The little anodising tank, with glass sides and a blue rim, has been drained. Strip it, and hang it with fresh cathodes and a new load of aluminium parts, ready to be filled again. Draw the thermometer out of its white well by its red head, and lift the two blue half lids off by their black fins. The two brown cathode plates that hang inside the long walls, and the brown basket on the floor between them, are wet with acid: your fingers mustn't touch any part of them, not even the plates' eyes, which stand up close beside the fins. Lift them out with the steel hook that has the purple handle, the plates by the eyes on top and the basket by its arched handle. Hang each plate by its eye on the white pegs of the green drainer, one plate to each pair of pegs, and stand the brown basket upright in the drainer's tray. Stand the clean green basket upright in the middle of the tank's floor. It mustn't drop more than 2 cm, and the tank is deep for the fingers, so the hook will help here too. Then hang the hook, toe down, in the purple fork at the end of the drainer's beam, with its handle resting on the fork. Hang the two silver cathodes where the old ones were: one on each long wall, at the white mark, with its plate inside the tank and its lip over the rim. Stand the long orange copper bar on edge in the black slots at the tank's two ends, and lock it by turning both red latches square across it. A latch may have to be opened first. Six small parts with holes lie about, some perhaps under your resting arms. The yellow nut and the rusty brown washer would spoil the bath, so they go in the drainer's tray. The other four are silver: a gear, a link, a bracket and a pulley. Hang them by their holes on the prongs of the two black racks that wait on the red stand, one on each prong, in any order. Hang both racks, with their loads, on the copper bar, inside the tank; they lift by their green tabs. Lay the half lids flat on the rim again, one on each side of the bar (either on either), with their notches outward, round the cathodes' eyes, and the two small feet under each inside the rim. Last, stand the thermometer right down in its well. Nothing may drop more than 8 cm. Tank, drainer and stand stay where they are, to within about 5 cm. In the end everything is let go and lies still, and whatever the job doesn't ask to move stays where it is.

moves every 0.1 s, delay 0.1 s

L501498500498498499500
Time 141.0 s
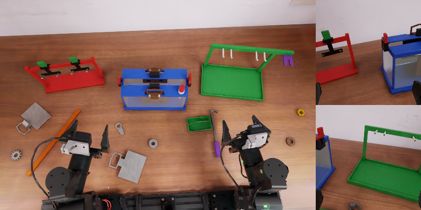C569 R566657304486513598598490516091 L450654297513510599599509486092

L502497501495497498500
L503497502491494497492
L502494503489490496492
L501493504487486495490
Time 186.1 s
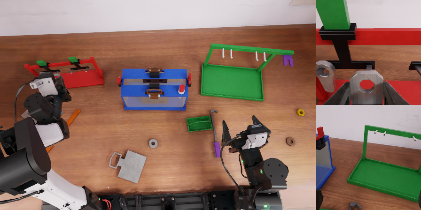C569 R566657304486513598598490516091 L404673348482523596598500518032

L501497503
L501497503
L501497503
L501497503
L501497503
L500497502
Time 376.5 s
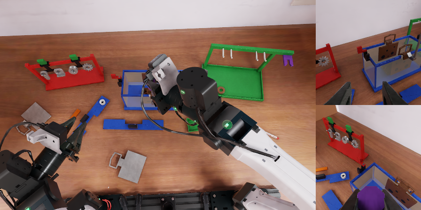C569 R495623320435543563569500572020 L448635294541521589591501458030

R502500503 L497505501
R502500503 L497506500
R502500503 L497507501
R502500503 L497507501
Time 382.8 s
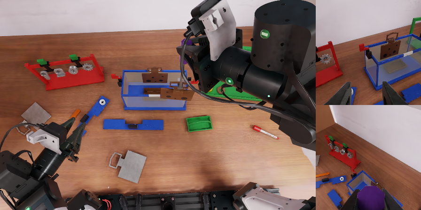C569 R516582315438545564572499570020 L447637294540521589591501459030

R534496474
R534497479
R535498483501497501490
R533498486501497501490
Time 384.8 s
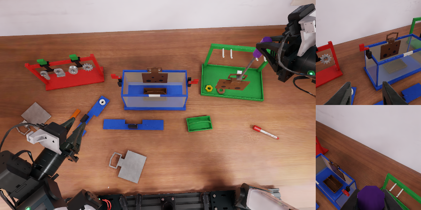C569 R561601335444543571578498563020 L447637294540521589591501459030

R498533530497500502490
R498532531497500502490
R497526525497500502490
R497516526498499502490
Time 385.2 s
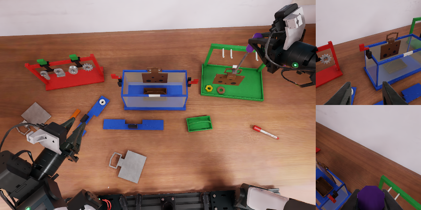C569 R563611345444543571578499563020 L447637294540521589591501459030

R497505526501499501490
R496499523
R496493521
R495490519503499501490
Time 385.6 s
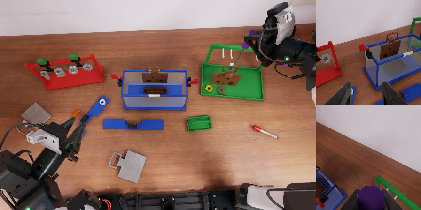C569 R564616352444544570578500562020 L447637294540521589591501459030

R495491518503499501490
R494493512
R495493511
R494491511503499501490
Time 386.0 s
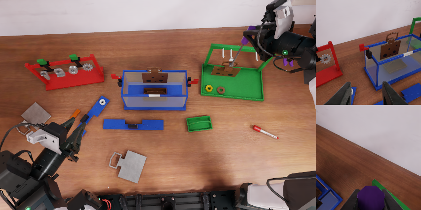C569 R564616356444544570578500562020 L447637294540521589591501459030

R494491512503499500490
R494492510
R495493505
R495495500501499501490
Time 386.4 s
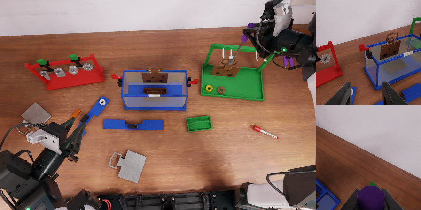C569 R564617359444543571578500562020 L447637294540521589591501459030

R495495498
R495495499
R495495499
R494495499
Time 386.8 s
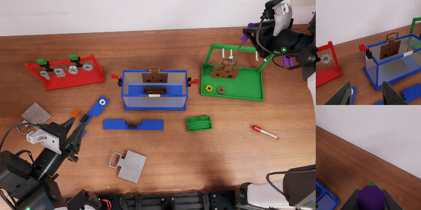C569 R564617359444543571578500562020 L447637294540521589591501459030

R494495499
R495495499
R495495499
R495495499
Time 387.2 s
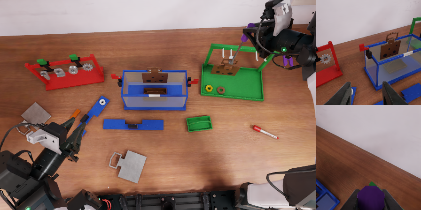C569 R564617359444543571578500562020 L447637294540521589591501459030

R494495499
R494495499
R495496498
R495496498
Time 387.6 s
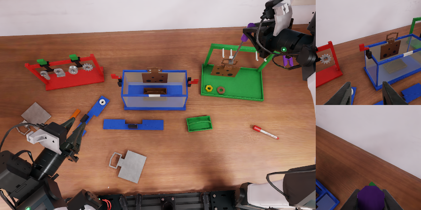C569 R564617359444543571578500562020 L447637294540521589591501459030

R495496498
R495496498
R493495499
R492494500501498501490
R493494500
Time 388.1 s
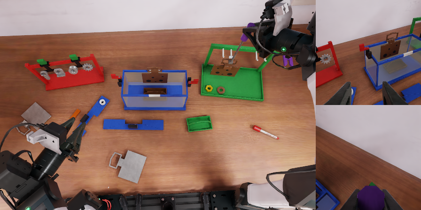C569 R563617359444543571578500562020 L447637294540521589591501459030

R496494500
R496494500
R497494500
R497494500
R497494500
R496494500
R496494500
R497494500
R497494500
R497494500
R497494500
R497494500
R498494501
R499494501
R499494501
R499494501
R499495501
R499495501
R499495501
R499495501
R499495501
R499495501
R499495501
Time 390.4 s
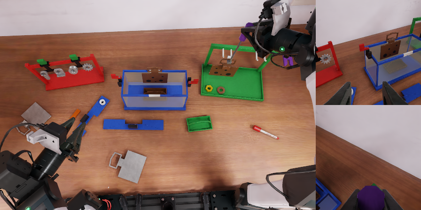C569 R563616359443543570578500563020 L447637294540521589591501459030

R499496501
R499498501
hold
hold
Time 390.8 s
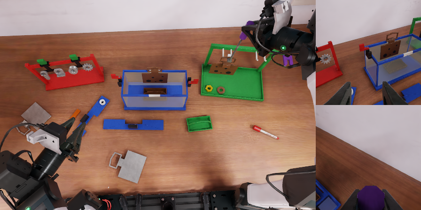C569 R562615359443542571577499563020 L447637294540521589591501459030

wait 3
R500502500
R500502500
R501502501
R500502501
R503512502499500501490
R506522503
R506525504499501502490
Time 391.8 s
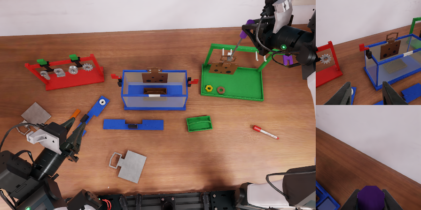C569 R562613360442539572577497564020 L447637294540521589591501459030

R505530503498501502490
R505529506497501502490
R504530508495501502490
R504522511495501500490
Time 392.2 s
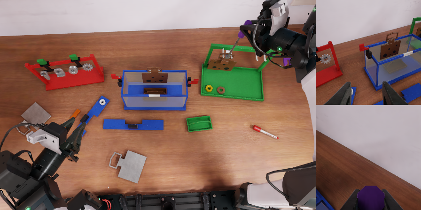C569 R562617362441537572577496564020 L447637294540521589591501459030

R503513512495501498490
R504507512495501498490
R505502513497501497490
R504507511497501497490
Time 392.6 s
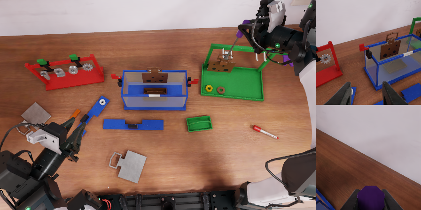C569 R563619366441540570577500564020 L447637294540521589591501459030

R503514510496502497490
R503517504497502497490
R503517499498502497490
R504517496499502497490
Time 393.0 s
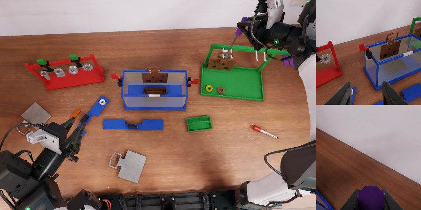C569 R563620368441541569576501565020 L447637294540521589591501459030

R503520495499502497490
R503518493499502497490
R503509496500502498490
R503501498500502499490
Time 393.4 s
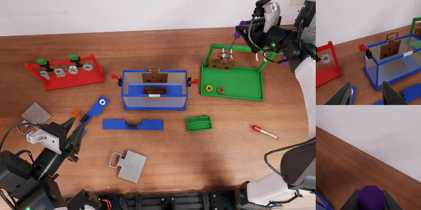C569 R563624368441541569576501565020 L447637294540521589591501459030

R503501498
R503501498
R503501498
R503501498
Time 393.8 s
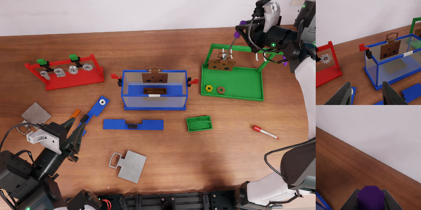C569 R563624368441541569576501565020 L447637294540521589591501459030

R503501498
R503501498
R503501498
R502501498
R501501497
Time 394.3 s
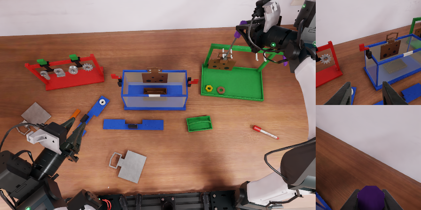C569 R563624368442542570577500564020 L447637294540521589591501459030

R501500497
R501500497
R501500497
R500500497
R500500497
R500500497
R500500497
R500500497
R500501497
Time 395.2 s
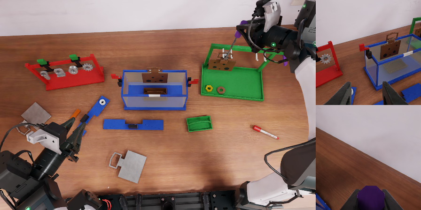C569 R563624368442542570577500564020 L447637294540521589591501459030

R500501498
R501502499
R501502499
R500502499
R502508503497500499490
R504515506495501499490
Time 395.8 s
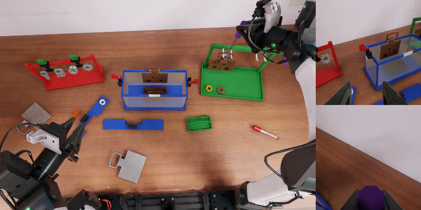C569 R563624367442542570577501563020 L447637294540521589591501459030

R504513506495500499490
R503512506495500498490
R502513505494500498490
R501513505494500499490
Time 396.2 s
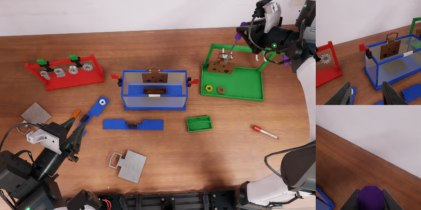C569 R563624366442545568577503564020 L447637294540521589591501459030

R501513505494500499490
R500512505495500499490
R500509506496500499490
R499506506496499499490
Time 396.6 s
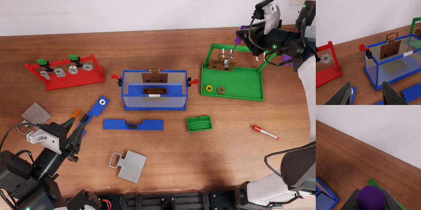C569 R563626364443550566578506562020 L447637294540521589591501459030

R497497503499499499490
R496489502502499500490
R497491503
R498491503
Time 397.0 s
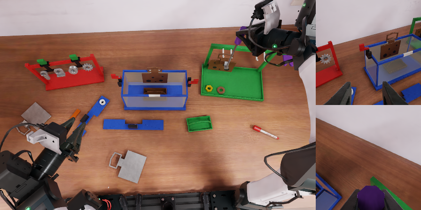C569 R563626364443551565578507562020 L447637294540521589591501459030

R498491503503499500490
R498491503503499500490
R498492503
R498492503
R498492503
R498492503
R498492503
R498492503
R498492503
R499495502
R499498501
hold
